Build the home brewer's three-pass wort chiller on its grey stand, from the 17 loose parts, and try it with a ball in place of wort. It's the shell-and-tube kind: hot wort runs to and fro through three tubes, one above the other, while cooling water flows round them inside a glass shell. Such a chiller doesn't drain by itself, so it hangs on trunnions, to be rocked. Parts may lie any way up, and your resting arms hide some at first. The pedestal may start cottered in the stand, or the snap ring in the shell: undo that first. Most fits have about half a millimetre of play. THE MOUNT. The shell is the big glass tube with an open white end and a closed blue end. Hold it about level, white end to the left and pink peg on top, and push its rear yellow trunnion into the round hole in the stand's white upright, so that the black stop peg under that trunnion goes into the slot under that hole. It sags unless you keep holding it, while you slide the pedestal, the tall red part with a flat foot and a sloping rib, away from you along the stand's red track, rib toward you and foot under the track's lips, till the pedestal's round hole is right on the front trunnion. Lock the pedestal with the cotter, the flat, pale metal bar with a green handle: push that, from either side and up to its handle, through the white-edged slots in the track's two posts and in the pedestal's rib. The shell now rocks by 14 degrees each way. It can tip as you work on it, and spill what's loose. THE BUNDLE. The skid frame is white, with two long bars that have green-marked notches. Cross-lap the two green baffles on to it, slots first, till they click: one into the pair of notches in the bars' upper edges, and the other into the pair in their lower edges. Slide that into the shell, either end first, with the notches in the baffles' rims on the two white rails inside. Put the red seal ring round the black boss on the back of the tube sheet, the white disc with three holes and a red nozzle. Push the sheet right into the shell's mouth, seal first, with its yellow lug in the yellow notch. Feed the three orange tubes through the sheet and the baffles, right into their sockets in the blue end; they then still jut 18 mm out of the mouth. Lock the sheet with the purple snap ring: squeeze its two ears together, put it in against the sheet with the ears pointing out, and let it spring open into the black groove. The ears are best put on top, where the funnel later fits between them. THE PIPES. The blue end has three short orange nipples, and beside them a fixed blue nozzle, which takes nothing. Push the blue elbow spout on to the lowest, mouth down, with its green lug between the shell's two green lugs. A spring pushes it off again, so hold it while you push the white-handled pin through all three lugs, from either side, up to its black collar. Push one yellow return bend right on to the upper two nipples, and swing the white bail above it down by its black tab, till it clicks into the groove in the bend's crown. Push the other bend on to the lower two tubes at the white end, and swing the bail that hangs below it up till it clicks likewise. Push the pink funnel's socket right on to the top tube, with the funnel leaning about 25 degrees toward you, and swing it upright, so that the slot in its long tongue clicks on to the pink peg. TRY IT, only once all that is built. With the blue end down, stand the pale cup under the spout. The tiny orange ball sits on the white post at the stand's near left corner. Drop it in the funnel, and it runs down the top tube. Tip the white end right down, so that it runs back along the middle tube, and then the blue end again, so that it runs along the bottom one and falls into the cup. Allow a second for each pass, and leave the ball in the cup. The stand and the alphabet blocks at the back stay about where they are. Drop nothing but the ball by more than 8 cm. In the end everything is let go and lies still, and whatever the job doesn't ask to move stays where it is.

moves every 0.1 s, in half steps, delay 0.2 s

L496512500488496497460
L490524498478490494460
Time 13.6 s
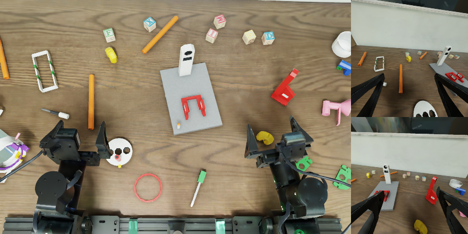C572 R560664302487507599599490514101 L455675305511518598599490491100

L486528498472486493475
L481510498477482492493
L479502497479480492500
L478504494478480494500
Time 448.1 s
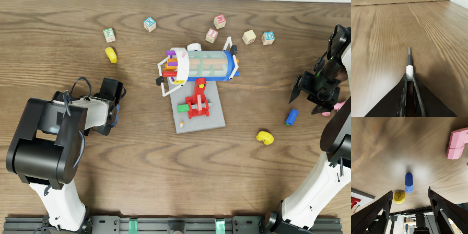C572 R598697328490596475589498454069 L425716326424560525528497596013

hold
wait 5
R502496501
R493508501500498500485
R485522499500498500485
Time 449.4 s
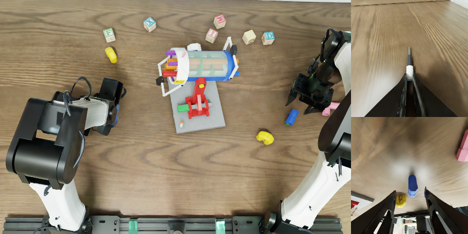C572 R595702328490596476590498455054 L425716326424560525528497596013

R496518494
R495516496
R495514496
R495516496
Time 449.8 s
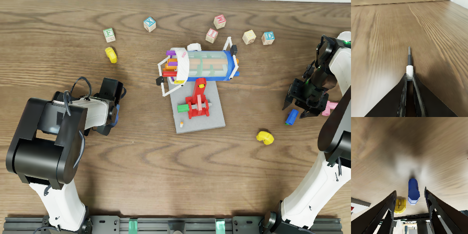C572 R595706326490596475589498455054 L425716326424560525528497596013

R503508495499504502500
R509502495
R511500496
R508500497
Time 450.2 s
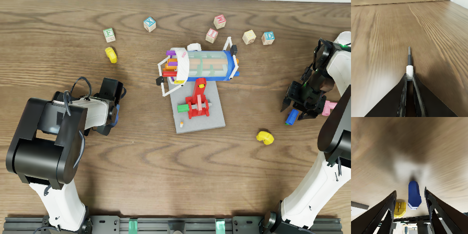C572 R594708326490596476589498455054 L425716326424560525528497596013

R508500497
R508500497
R508500497
R505500498
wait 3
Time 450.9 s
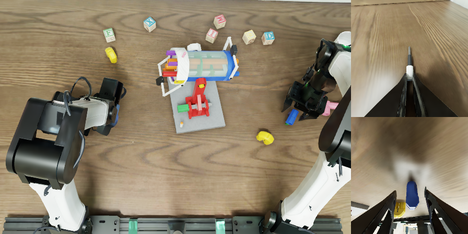C572 R595708326489596476589498454054 L425716326424560525528497596013

R502500501500502500460
R502500501500502500460
R502500501500500500468
R501500503500500500480
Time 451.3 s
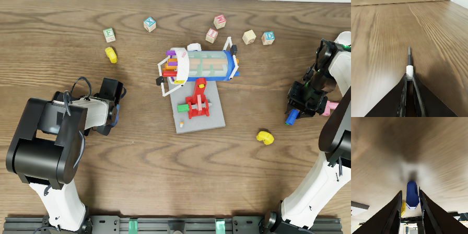C572 R595708326489596476589498454021 L425716326424560525528497596013

R501500503501500498480
R501500503500500500480
hold
hold
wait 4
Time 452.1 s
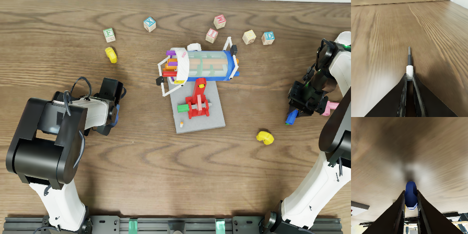C572 R596708326489597476589499454021 L425716326424560525528497596013

hold
R499504497
R499504497
R499504497
R499502497
R499504497
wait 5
R501468503501500498490 L511474505500504496490
R503436508504500497490 L523450508499510493490
R501430549513508495490 L554430539500528480490
R500436589524516491490 L588422571502546468490
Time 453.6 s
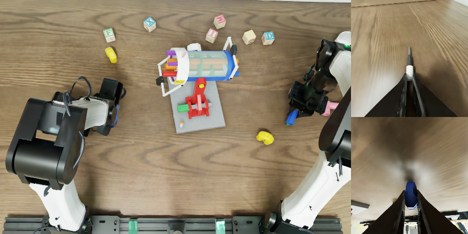C572 R595706325488596473589498454021 L425714324424561523529500596013

R499452632534530489490 L623426591500570462490
R491474655537540491490 L644432597498586462490
R457492646526556510490 L657428588498598468490
R430496628516570527490 L663418577499604473490
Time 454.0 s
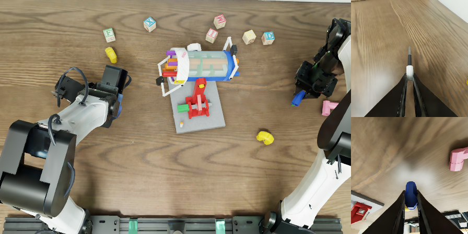C572 R598696344492599491583502444021 L442702336444571544552488585013

R394496589497578547490 L661402561507606481490
R367496556483582565490 L662390550513606486490
R355496507461578572490 L661378534520606492490
R354496473446574576490 L660368523527606495490
